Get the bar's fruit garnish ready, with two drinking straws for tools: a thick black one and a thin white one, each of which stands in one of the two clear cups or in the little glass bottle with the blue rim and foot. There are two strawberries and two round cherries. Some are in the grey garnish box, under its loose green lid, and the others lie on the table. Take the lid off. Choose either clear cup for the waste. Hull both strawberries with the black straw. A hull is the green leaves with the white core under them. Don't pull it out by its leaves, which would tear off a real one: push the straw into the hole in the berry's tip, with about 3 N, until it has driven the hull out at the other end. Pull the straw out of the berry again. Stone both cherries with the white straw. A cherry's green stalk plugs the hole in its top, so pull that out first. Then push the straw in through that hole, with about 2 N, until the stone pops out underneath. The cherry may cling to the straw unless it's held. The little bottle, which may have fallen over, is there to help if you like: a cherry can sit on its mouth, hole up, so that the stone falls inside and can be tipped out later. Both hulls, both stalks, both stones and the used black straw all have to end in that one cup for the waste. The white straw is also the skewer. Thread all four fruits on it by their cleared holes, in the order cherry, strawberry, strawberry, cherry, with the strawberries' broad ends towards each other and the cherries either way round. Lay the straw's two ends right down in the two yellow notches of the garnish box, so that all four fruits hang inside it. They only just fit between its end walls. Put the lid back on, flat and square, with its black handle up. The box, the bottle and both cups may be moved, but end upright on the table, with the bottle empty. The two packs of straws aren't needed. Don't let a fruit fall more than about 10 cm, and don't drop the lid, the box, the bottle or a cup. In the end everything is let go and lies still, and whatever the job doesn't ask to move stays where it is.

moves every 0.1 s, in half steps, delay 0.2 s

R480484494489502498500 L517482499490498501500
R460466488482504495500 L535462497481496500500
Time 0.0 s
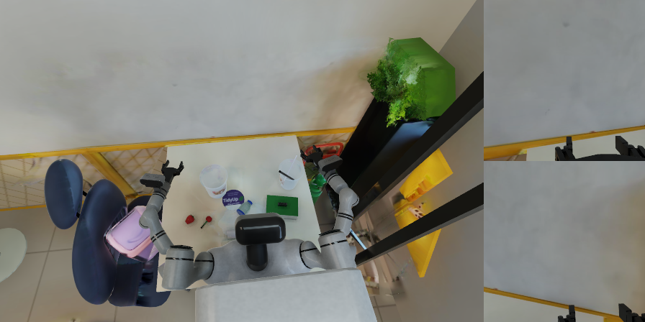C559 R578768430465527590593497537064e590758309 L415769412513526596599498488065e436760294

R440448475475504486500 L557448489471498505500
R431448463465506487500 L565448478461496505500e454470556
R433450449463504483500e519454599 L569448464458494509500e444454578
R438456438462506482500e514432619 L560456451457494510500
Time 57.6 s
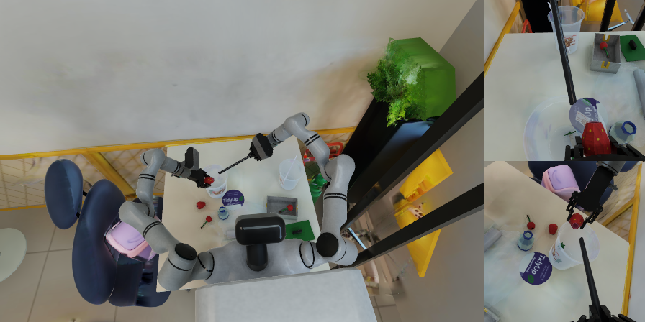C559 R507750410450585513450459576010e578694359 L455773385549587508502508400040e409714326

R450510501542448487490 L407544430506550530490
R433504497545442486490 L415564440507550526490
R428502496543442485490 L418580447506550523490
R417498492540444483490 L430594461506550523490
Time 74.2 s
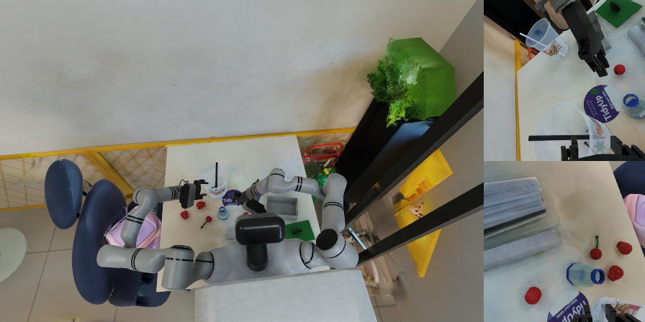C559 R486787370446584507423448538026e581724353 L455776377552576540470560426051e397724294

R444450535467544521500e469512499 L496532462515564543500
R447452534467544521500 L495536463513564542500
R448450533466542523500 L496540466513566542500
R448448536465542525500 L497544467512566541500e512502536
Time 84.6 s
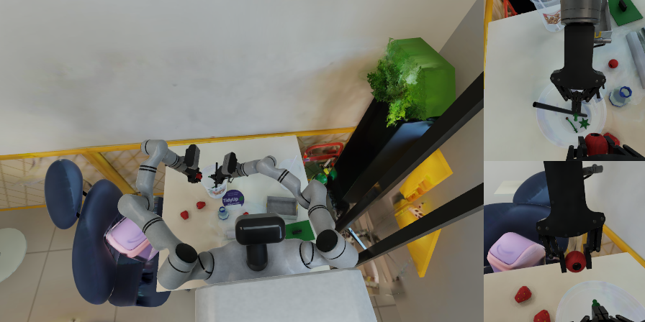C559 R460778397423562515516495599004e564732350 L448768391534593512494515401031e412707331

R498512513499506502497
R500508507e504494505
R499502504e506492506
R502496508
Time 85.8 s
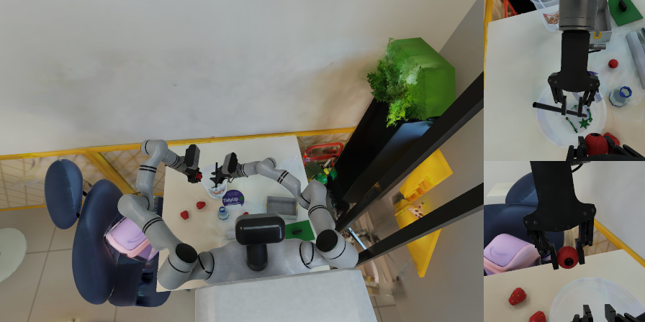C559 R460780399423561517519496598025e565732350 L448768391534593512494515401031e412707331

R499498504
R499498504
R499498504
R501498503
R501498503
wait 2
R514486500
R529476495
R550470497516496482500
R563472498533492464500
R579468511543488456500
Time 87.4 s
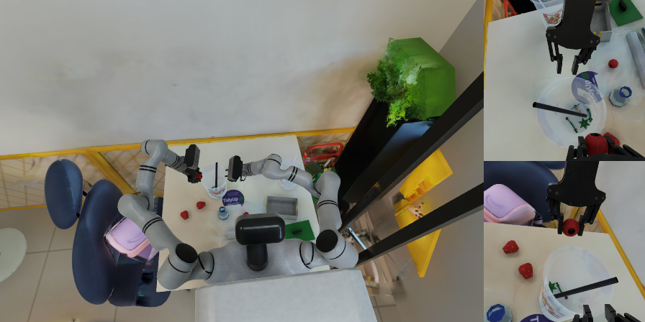C559 R485772400447578534502462592025e577719356 L448768391534593512494515401031e412707331

R620482528525486454500
R618484527521486454500
R621486526518486454500
R618486527515484455500e527470496
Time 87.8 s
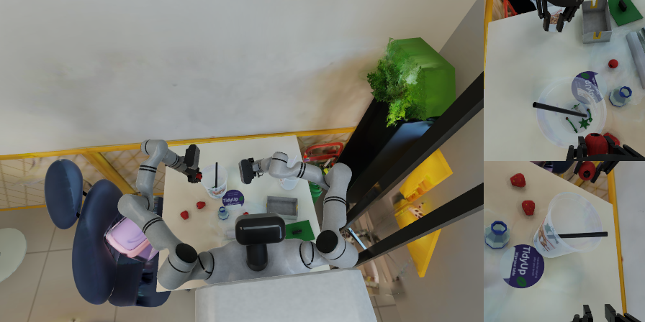C559 R510770405472585544476449583025e584708357 L448768391534593512494515401031e412707331

R620490528514484452500e522476495
R617494529513486451500
R616496530509484449500
R610496533507484445500
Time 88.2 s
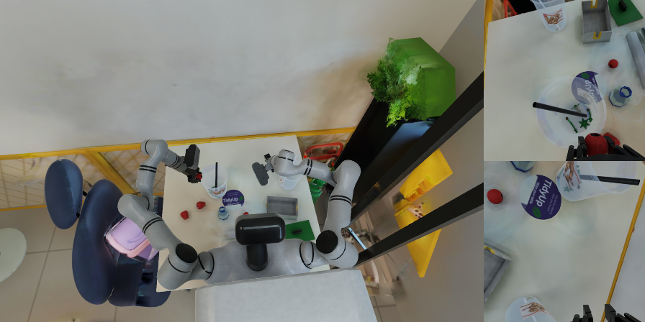C559 R535768411497586551449455573025e588702357 L448768391534593512494515401031e412707331

R608500536505486444500
R590506534500484441500
R576514533498486437500
R539520528498490456500
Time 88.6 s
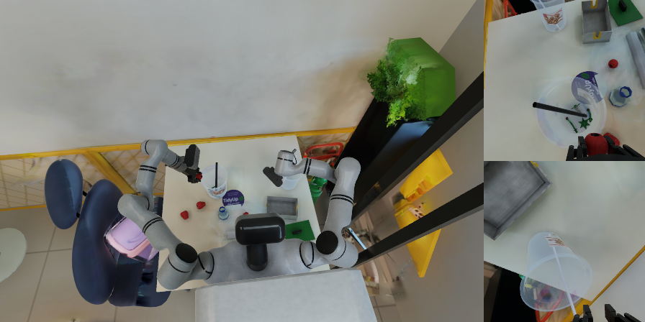C559 R558769418526580554425481564025e585698357 L448768391534593512494515401031e412707331

R517524521496494476500
R507514512498496489500
R499506502
hold
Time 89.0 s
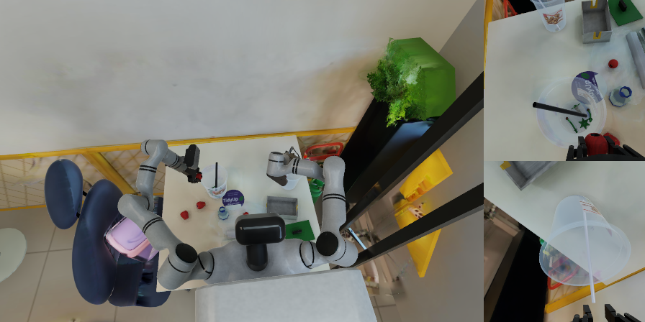C559 R564773422541574554420500560025e578700359 L448768391534593512494515401031e412707331

hold
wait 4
R501512506
R502524508
R503530507
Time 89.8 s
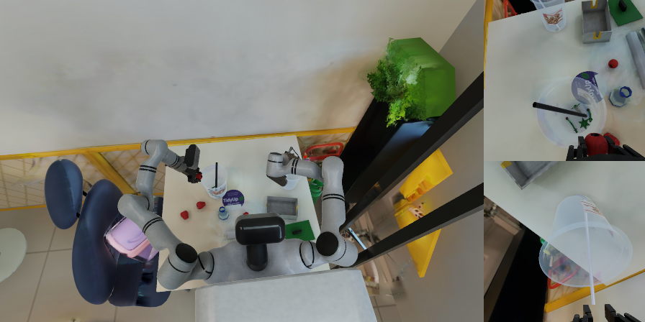C559 R564774423541573555420500560025e577701359 L448768391534593512494515401031e412707331

R504528505
R503520502
R505516503
R506512506
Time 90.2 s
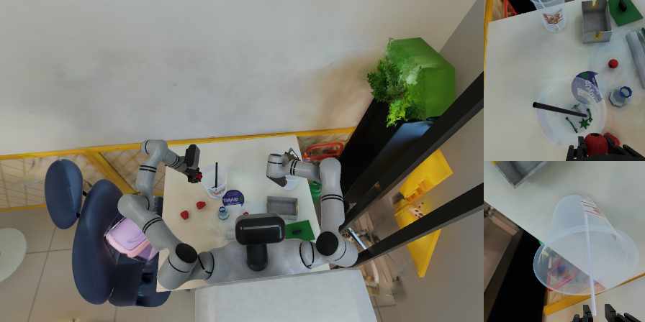C559 R564779424541573555420500560025e577704359 L448768391534593512494515401031e412707331

R507512507
R507510507
R507512507
R507512507
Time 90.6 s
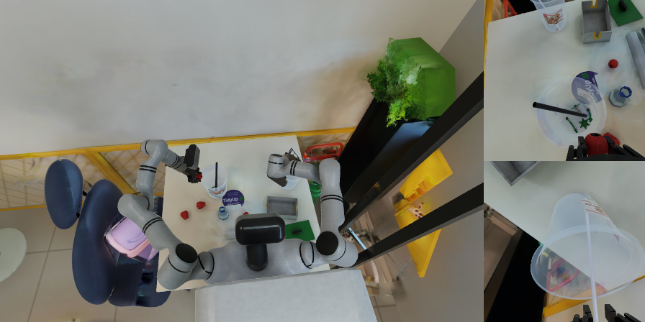C559 R565781426541573555420500560025e577705359 L448768391534593512494515401031e412707331

R505508503
hold
hold
R500502500499500502475
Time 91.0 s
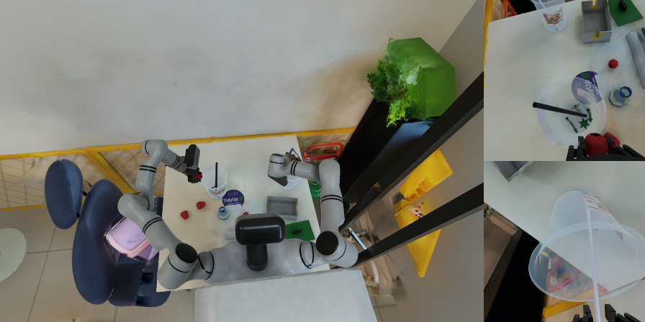C559 R566782427541573555420500560025e577706359 L448768391534593512494515401031e412707331

R500502500499500502475
R501500498500502500487
hold
hold
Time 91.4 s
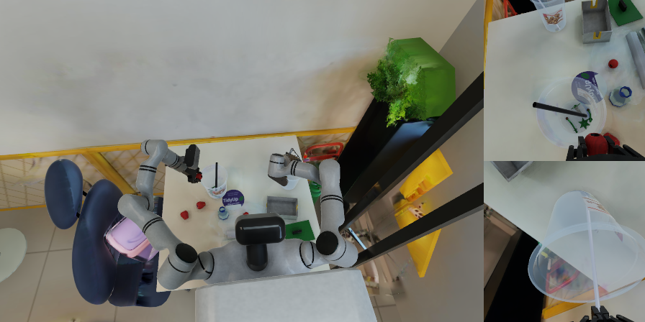C559 R566782427541573554420500560005e577706359 L448768391534593512494515401031e412707331

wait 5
R501482503
R504464505
R508436513
R507422512
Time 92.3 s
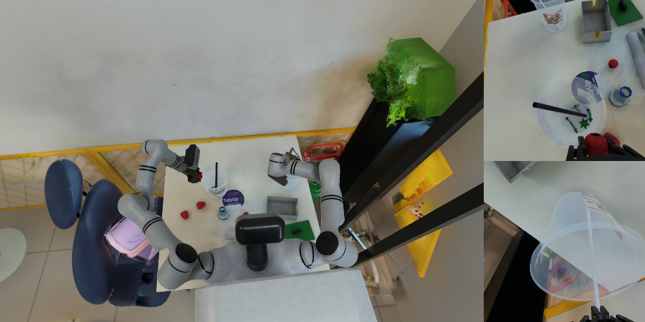C559 R567779427541573554420500561005e577703359 L448768391534593512494515401031e412707331

R506416513
R507418512
R507416512
R508414513501500503496
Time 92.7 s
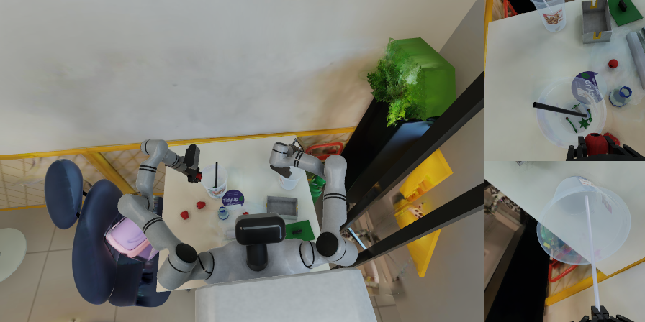C559 R568763429541574554420501560005e579695358 L448768391534593512494515401031e412707331

R502404504500506522496
R490396493500512536496
R460424481504512545496
R427460469508510553496
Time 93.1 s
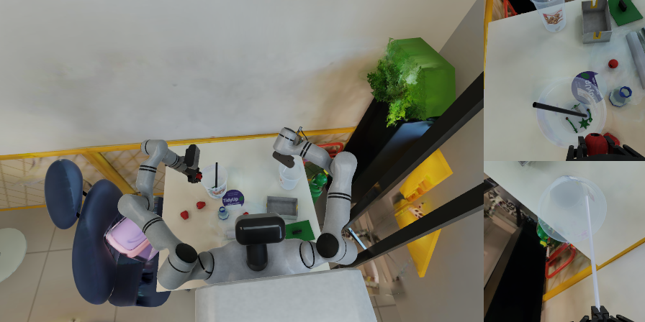C559 R567744429532579552423490563005e583686356 L448768391534593512494515401031e412707331

R409508464509504551496
R410534470511502545496e544548495
R409556472510498543496e540568497 L518516512496486502490
R408566476513496542496 L539532525494470506490
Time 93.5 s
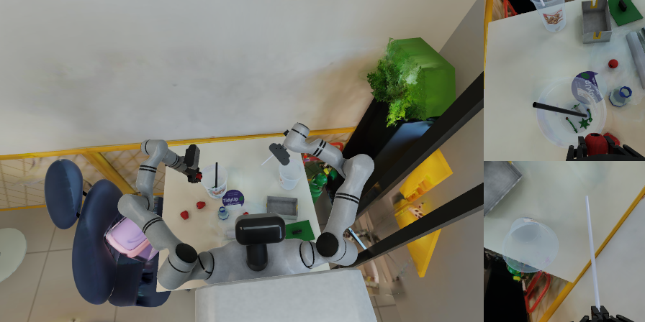C559 R549743423504582557438457566005e592687353 L448768391534593512494515401031e413707332

R412572478514494540496 L569548537493456510490
R414572482517492540496 L585556546492444512490
R417574482517490540496 L576536533497470508490
R418574480517490540496 L557514518501494503490
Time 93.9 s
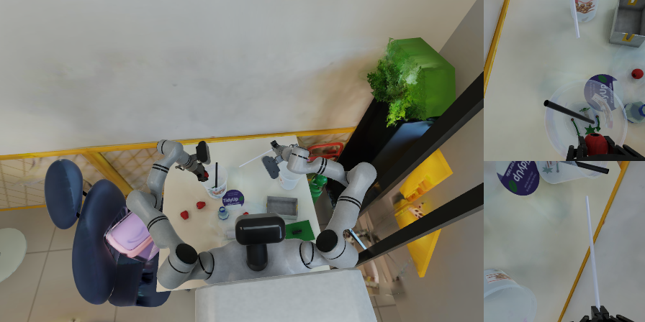C559 R531756420478572566455433558005e598704351 L459777398523596516530509405031e419710336

R434558484514490530496 L525504509
R448542485511490524496 L509502501
R472516491507494514496
R493510493
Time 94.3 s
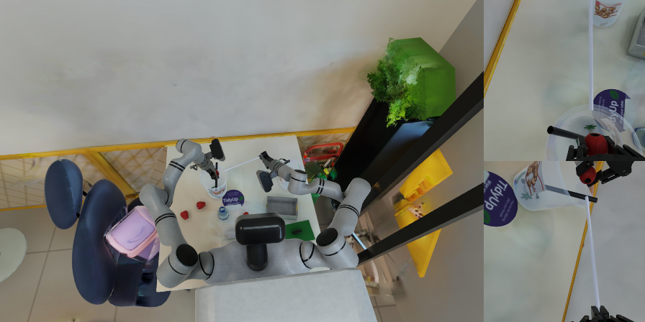C559 R517767418459557571469418547005e601722346 L466778400521596517532510406031e426711340

hold
hold
hold
hold
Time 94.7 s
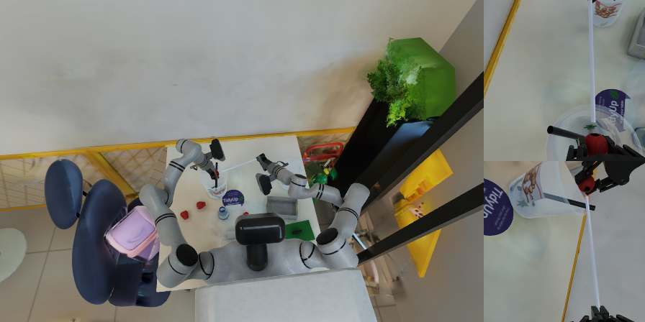C559 R516769418457556571470417547005e602726343 L466779400521596517532510406031e426711340

L505502503
L509504504
L514502504
L514498504
L516496505
L516496505
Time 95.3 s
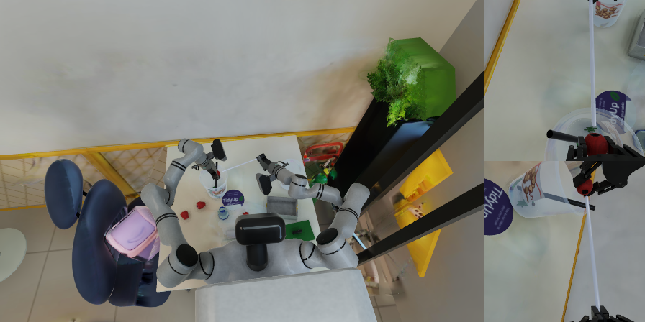C559 R516769418457556571470417547005e602726343 L468779401521596517532510406031e428711341

L516498505
L514498504
L511496505
L509496504
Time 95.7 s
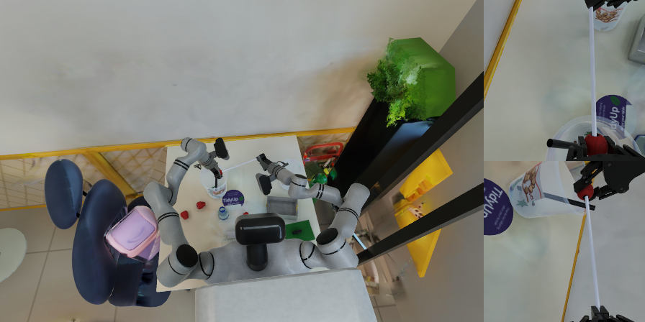C559 R516769418457556571470417547005e602726343 L470779402521596517532510406031e430710342

L511498502
L511498502
L509498504
L509498504
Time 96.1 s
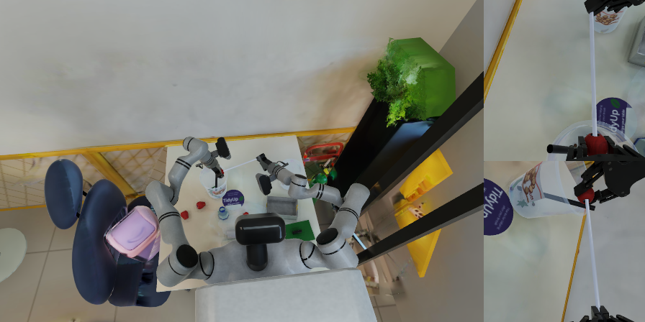C559 R516769418457556571470417547005e602726343 L472778402521596517532510406031e431710343

L508498503
L511496502
L512496503
L512498503
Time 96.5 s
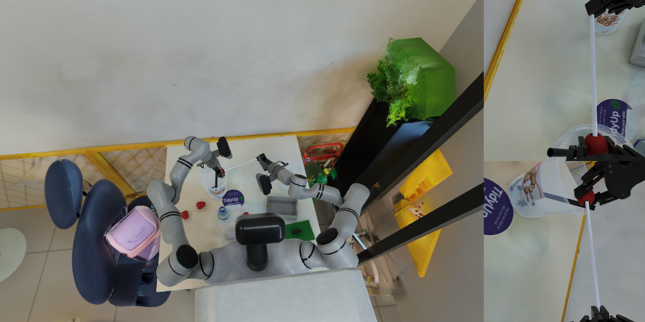C559 R516769418457556571470417547005e602726343 L473778403521596517532510406031e433710343

L514498504
L514496504
L514496504
L514496504
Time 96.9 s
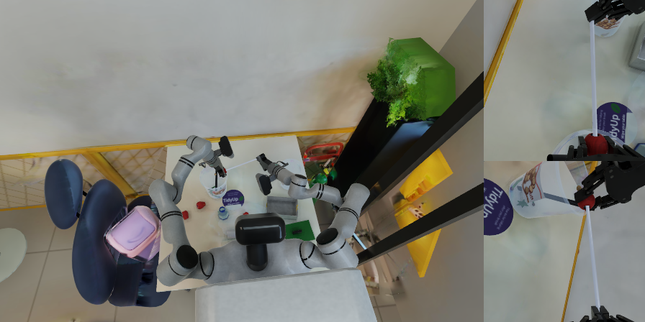C559 R516769418457556571470417547005e602726343 L476778403521596517532510406031e435709344

L516498505
L516498505
L514496504
L514496504
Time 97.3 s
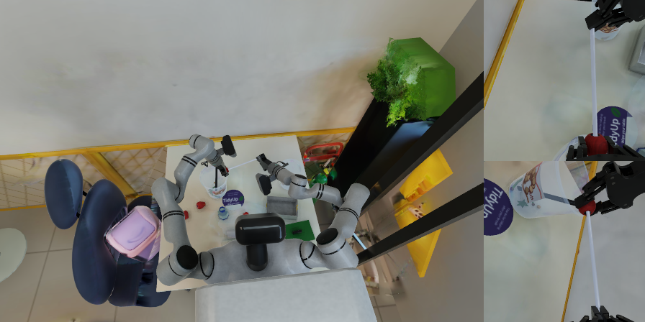C559 R516769418457556571470417547005e602726343 L478777404521596517532510406031e437708345

L514496504
L514496504
L516496505
L514498504
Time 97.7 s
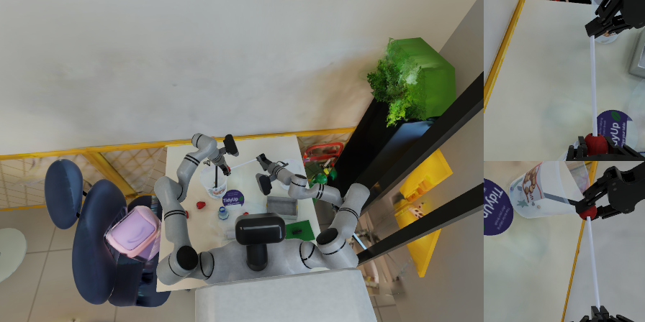C559 R516769418457556571470417547005e602726343 L481777405521596517532510406031e439708345

L514498504
L514496504
L516496505
L509498504
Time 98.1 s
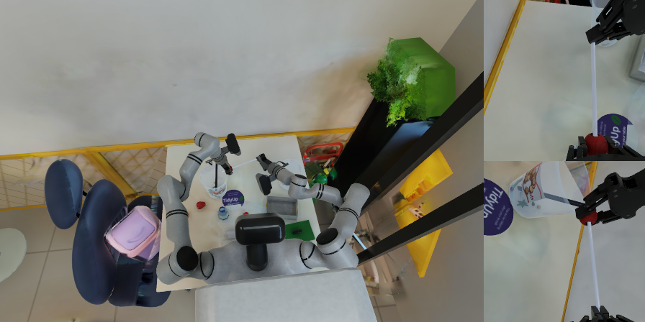C559 R516769418457556571470417547005e602726343 L483776406521596517532510406031e442707346

hold
hold
hold
L500500500500500500521
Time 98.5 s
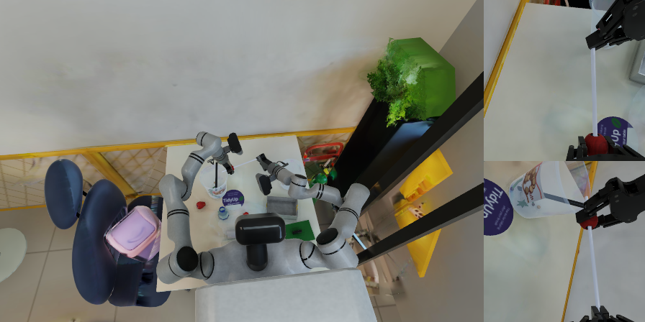C559 R516769418457556571470417547005e602726343 L484776406521596517532510406031e443706346

L500500500500500500521
L500500500500500500518
hold
hold
hold
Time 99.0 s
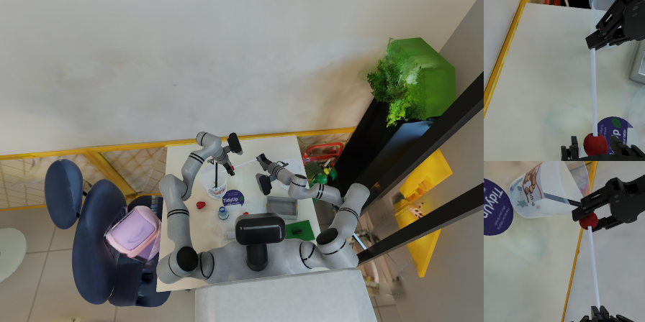C559 R516769418457556571470417547005e602726343 L484776406521596517532510406051e443706346

hold
L495480497
L493462493
L472444484501494503500
L450436475502488508500
L414468461500484512509
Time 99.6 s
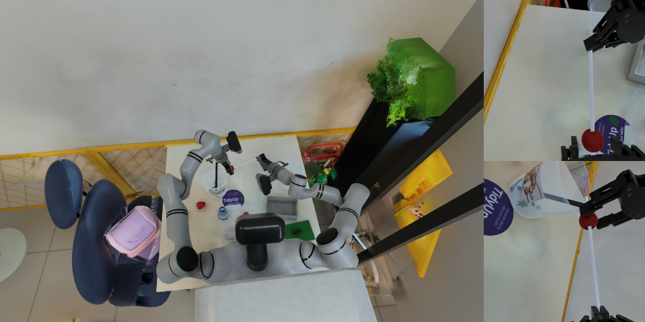C559 R516769418457556571470417547005e602726343 L482769404520596517533510406051e439704345

L391502448497482512509
L379534440492482512505
L386544440493486507500
L396560440490488505500
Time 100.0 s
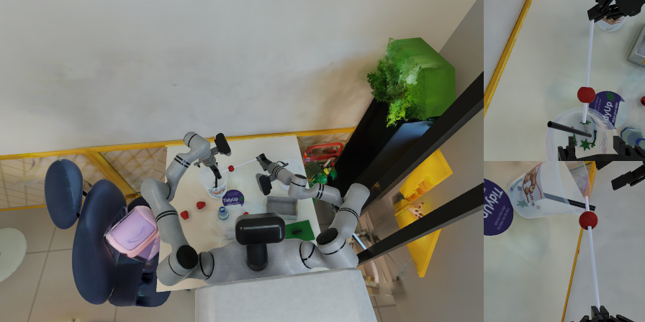C559 R516769418457556571470417547005e602726343 L463768395510598518543512410059e426705340

L403572440487490506500
L423590443485492505500
L437602447483494504500
L468614458477500502500
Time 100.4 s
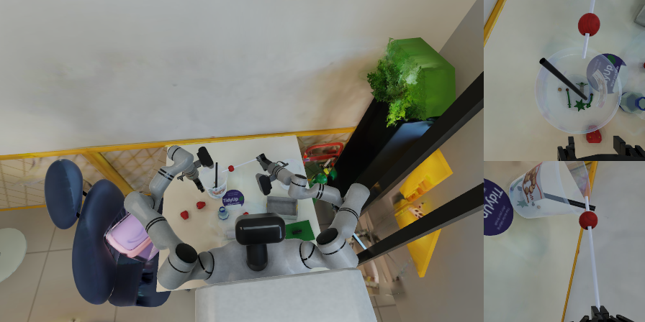C559 R516769418457556571470417547005e602726343 L443782383504599510548507413059e415713332

L489620469474500500500e542556513
L511594483481502497500
L518570490488502497500
L514534500
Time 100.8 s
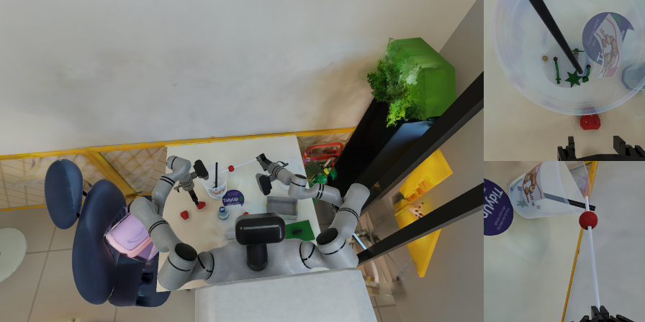C559 R516769418457556571470417547005e602726343 L438805376504600494548493413059e417721331

L506508499
hold
hold
hold
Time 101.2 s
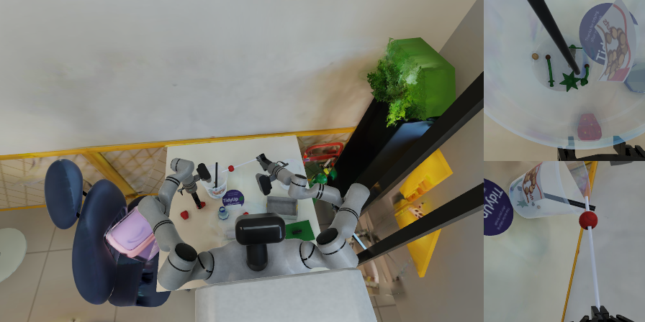C559 R516769418457556571470417547005e602726343 L440809376504600492547491412059e421724332

L484492492498500503500
L471486486497502508500
L468486484497500508500
L479492489
L482494491498500503500
L483492489497500505500
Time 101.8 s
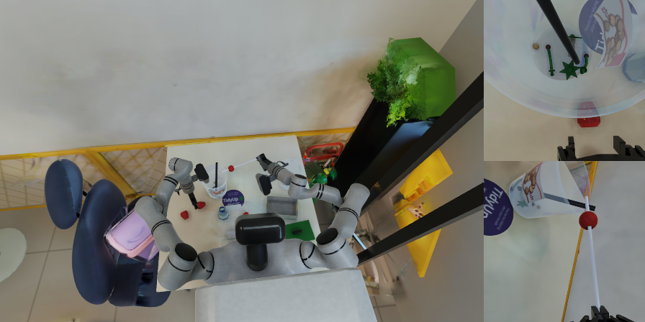C559 R516769418457556571470417547005e602726343 L435807374500600491547492412059e419722332

L483492489
L485494493498500503500
L485496493
L485496493498500503500
